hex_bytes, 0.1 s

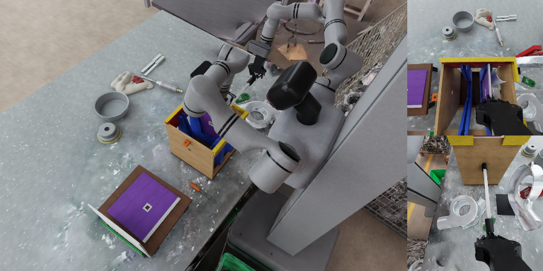R 243 948 967, -15 97 -21, -80 0 59, 6. L 38 864 685, -14 98 10, 60 0 80, 4. Camera 1090, 0 83 56, 100 0 0

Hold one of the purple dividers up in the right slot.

800800800800800800E6C7FB7FF823800800800FFF
